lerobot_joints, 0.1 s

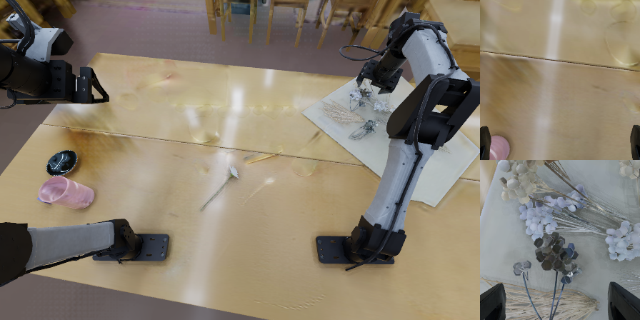R joints -14 142 139 -67 6 16, 537 -463 107, 30 -19 -94, -52 -86 1, 71. L joints 12 78 98 -84 7 10, 276 349 312, 45 -2 -89, -1 -100 2, 98. Camera -32 2 617, 46 1 -89, 1 -100 -1
{"right_j1.pos": -14.1, "right_j2.pos": 142.2, "right_j3.pos": 138.7, "right_j4.pos": -66.9, "right_j5.pos": 6.3, "right_j6.pos": 16.0, "right_grip.pos": 72, "left_j1.pos": 11.9, "left_j2.pos": 77.7, "left_j3.pos": 98.2, "left_j4.pos": -84.5, "left_j5.pos": 6.7, "left_j6.pos": 10.4, "left_grip.pos": 100}

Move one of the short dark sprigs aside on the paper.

{"right_j1.pos": -15.9, "right_j2.pos": 142.2, "right_j3.pos": 136.6, "right_j4.pos": -64.3, "right_j5.pos": 0.3, "right_j6.pos": 19.3, "right_grip.pos": 72, "left_j1.pos": 11.9, "left_j2.pos": 77.7, "left_j3.pos": 98.2, "left_j4.pos": -84.5, "left_j5.pos": 6.7, "left_j6.pos": 10.4, "left_grip.pos": 100}
